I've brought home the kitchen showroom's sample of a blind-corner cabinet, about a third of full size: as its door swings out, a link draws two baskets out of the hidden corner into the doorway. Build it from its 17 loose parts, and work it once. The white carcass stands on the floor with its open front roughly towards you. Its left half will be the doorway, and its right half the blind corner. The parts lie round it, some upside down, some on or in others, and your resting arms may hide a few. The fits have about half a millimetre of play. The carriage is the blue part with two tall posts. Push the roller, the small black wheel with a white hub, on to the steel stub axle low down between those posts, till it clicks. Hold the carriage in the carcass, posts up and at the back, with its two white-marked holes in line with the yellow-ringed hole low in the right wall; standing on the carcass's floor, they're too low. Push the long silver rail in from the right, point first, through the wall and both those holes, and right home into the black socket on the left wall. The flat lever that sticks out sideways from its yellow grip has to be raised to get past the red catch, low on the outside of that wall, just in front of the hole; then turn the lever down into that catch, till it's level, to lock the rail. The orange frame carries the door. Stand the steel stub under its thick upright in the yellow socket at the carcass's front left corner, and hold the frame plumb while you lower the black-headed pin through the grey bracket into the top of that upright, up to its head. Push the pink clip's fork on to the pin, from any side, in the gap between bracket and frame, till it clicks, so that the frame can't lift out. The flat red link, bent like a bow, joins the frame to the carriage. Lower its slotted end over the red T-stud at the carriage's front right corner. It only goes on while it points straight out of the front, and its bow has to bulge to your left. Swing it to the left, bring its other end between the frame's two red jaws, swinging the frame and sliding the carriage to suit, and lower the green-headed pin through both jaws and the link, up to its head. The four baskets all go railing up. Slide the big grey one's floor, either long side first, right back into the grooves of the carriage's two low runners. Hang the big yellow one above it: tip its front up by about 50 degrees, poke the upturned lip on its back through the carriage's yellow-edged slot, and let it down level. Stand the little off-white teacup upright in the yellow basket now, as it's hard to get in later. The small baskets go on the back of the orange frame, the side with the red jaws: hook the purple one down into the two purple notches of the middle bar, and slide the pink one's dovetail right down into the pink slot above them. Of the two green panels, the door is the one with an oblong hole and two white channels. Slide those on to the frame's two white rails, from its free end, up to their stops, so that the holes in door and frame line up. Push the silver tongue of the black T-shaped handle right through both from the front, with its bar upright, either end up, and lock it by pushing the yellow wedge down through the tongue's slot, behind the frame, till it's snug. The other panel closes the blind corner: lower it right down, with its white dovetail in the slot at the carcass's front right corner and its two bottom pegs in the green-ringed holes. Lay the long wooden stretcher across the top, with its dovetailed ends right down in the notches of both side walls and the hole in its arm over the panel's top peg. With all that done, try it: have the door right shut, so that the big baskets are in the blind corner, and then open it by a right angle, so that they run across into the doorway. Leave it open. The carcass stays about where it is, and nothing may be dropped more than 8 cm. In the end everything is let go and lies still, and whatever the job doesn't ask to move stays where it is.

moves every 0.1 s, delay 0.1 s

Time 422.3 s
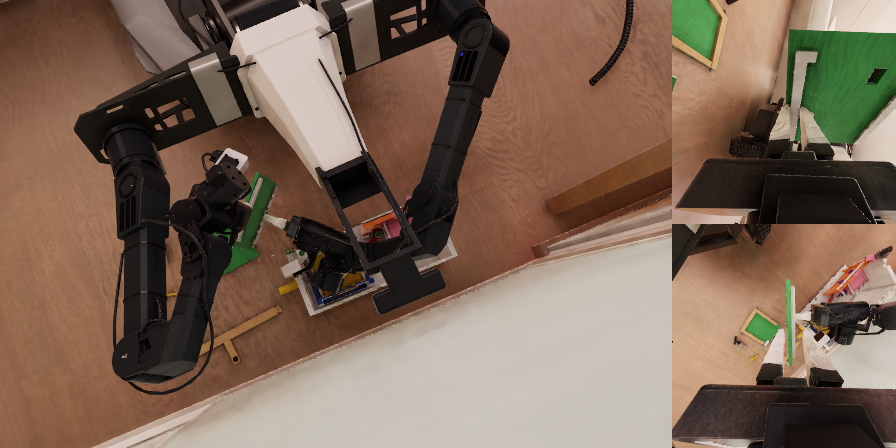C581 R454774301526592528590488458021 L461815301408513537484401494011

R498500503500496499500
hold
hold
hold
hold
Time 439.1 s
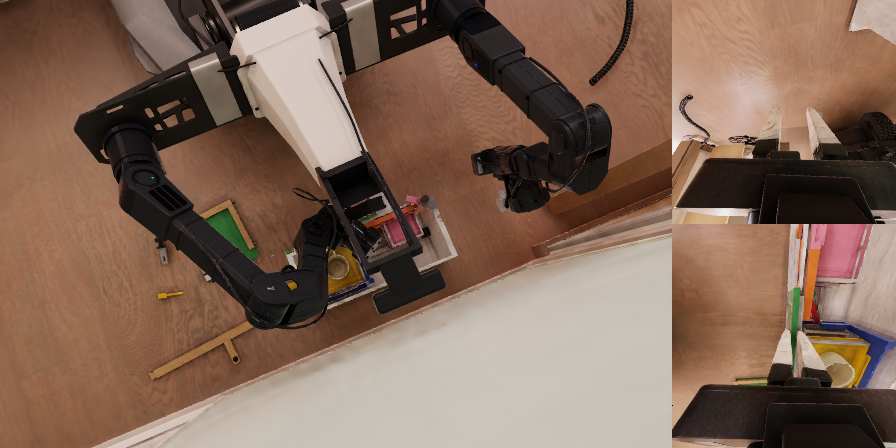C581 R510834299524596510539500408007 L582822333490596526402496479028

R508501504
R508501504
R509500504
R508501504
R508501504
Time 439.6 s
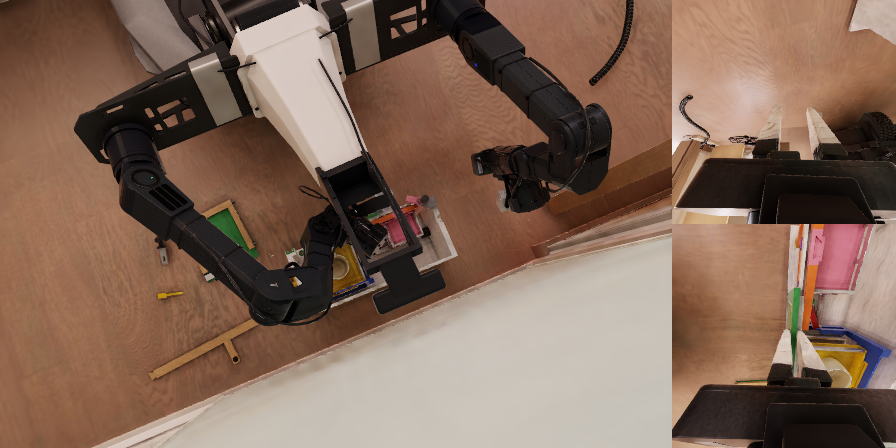C581 R513834301524596510539500408007 L582822333490596526402496479028

R508500504
R508501504
R509501504
R509501504
R509501504
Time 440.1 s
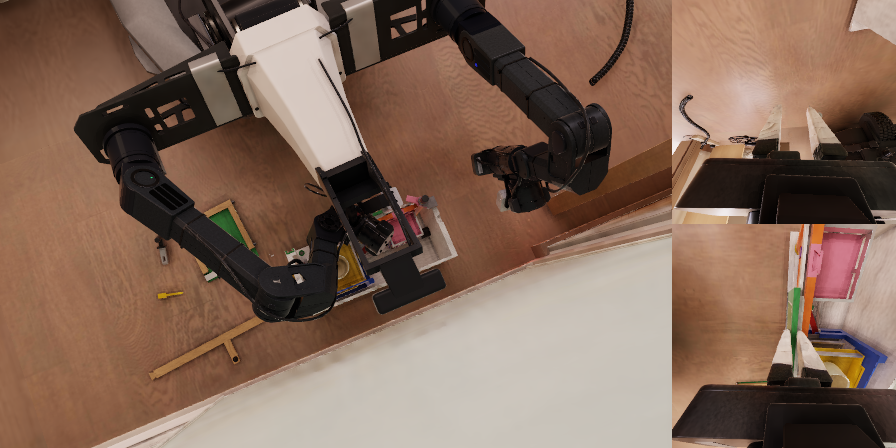C581 R515834302523597510539500408007 L582822333490596526402496479028

R509501504
R500500500500500500493
R500500500
hold
hold
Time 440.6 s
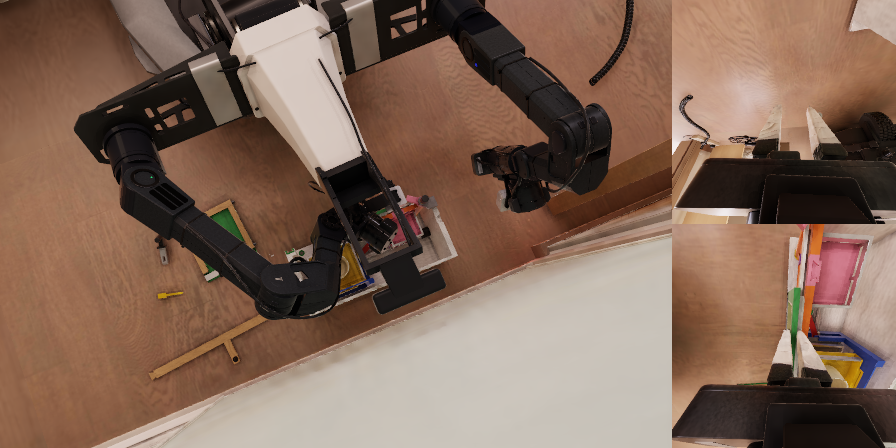C581 R517834302524597510539500408007 L582822333490596526402496479028

hold
R502500502
R505500503
R506500503
R508500504
R510500505
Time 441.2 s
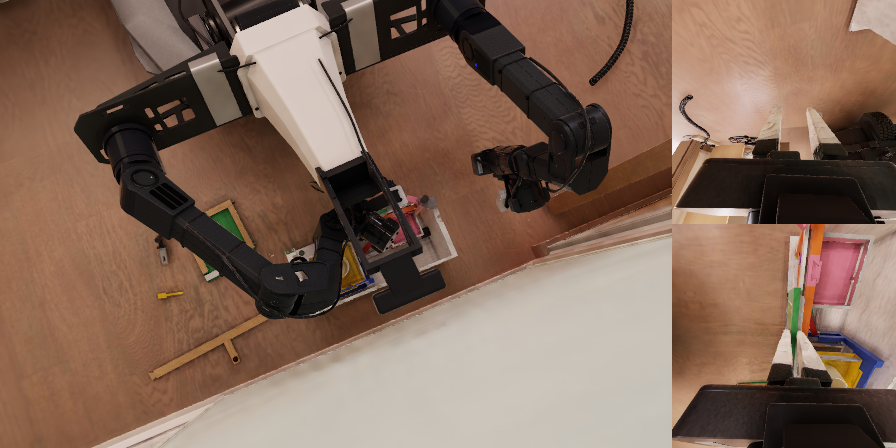C581 R517834302522597509539500408007 L582822333490596526402496479028

R500500500500500500493
R500500500
hold
hold
hold
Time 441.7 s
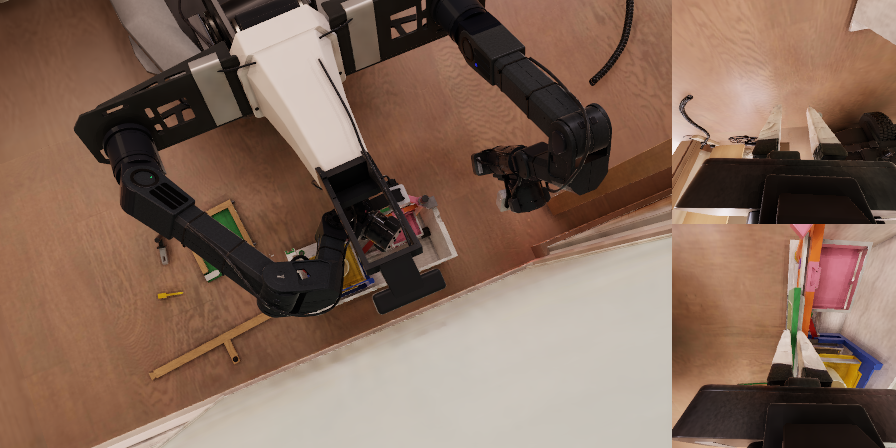C581 R518834303522597509539500408007 L582822333490596526402496479028

R502500502
R505500503
R507500503
R508500504
R510501505
R500500500500500500493
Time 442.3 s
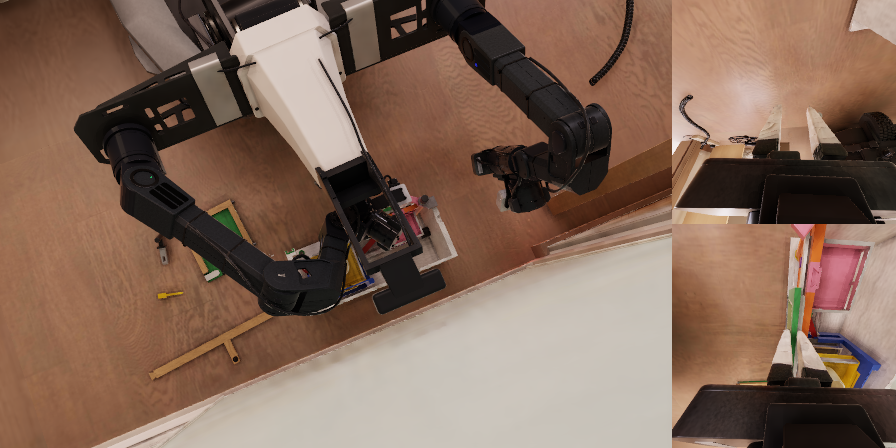C581 R519834303520597509539500408007 L582822333490596526402496479028

R500500500
hold
hold
hold
hold
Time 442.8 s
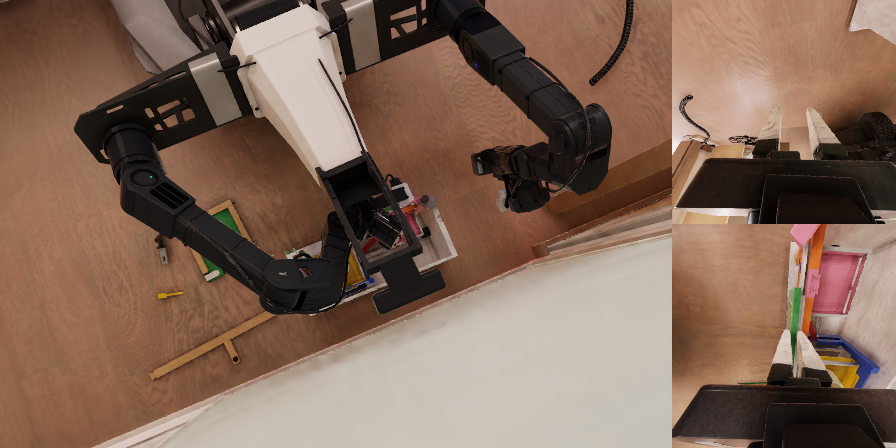C581 R520834304521597509539500408007 L582822333490596526402496479028

R503500501
R506500502500501499493
R507500503
R508500504
R509500504501501498493
R508500504
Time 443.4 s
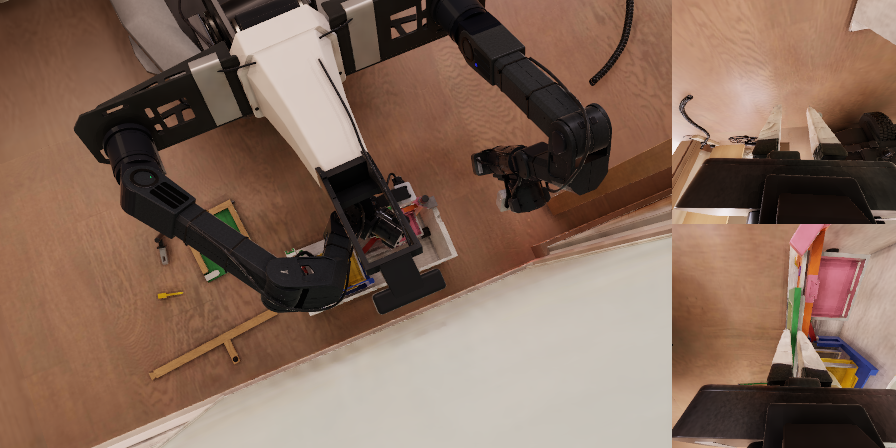C581 R521834304521597509539500408007 L582822333490596526402496479028

R509500504
R509500504
R509500504
R509500504501501498493
R509501504
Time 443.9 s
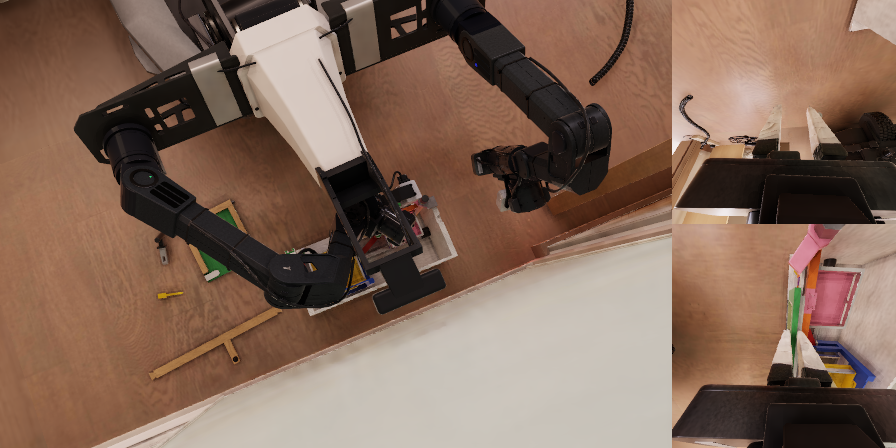C581 R524834305522597510539500408007 L582822333490596526402496479028

R508500504
R508501504
R508501504
R508501504501501499493
R508501504
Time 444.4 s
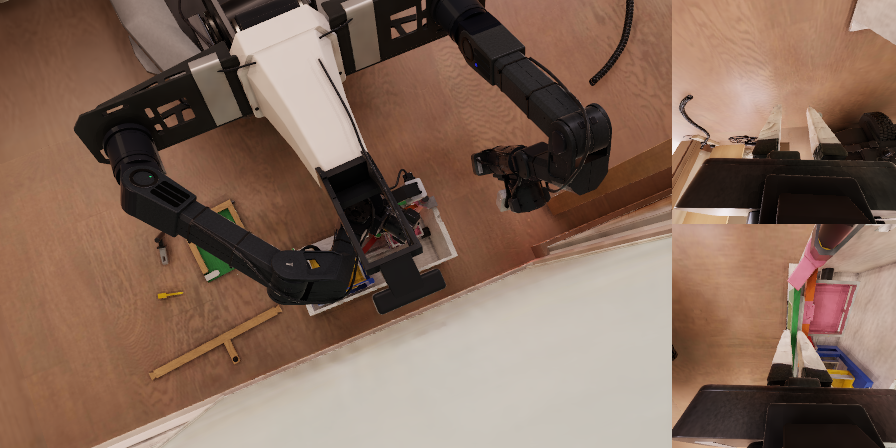C581 R528834307523597510538501408007 L582822333490596526402496479028

R508501505
R500500500
R500500500
hold
hold
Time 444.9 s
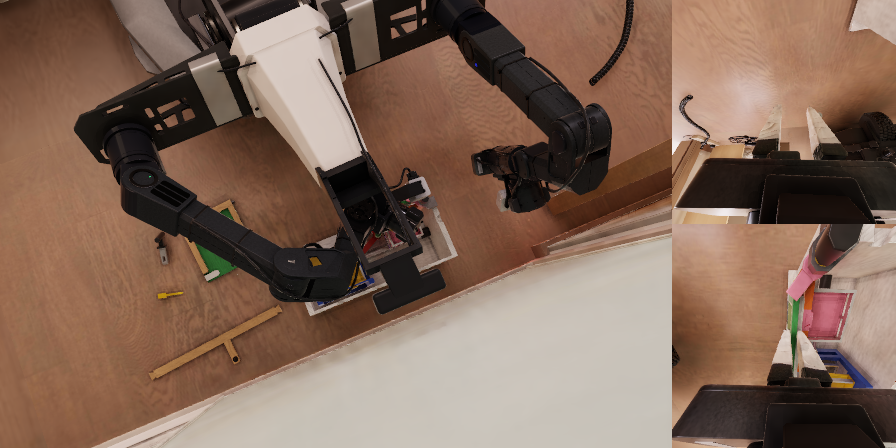C581 R530834308524597510537501407007 L582822333490596526402496479028

hold
R501500501
R503501502
R505500502
R506500503
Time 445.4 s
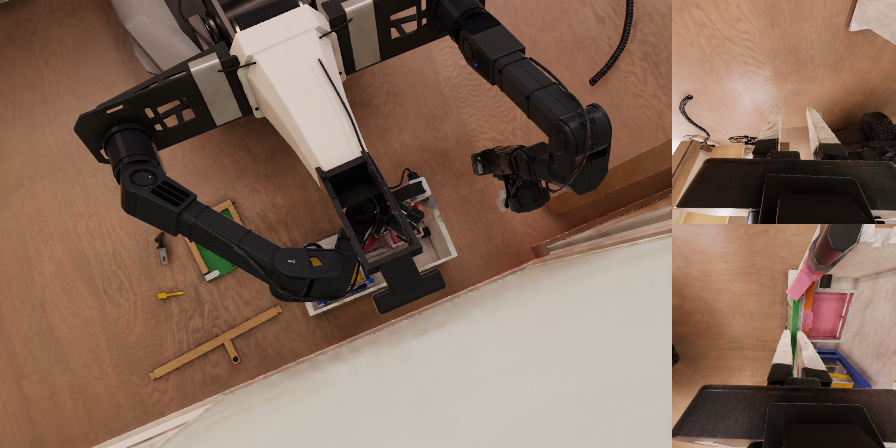C581 R530834307523597511538501407007 L582822333490596526402496479028

R507501503
R507501503
R505501502
R503501501
R502501501
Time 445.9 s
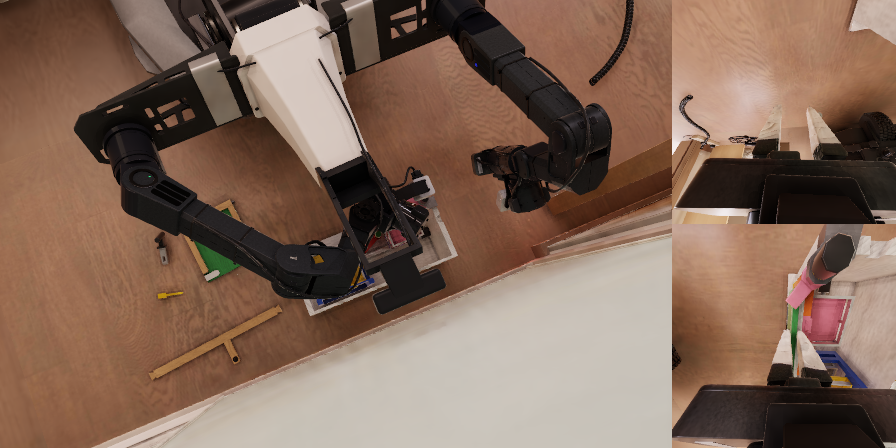C581 R532834308523597511538501407007 L582822333490596526402496479028

R502501501
R502500502
R502500502
R502501501
R502501501
R501500501500500500493
R499499500
R499500500500500500514
R500500500500500500510
R500499500500500500508
hold
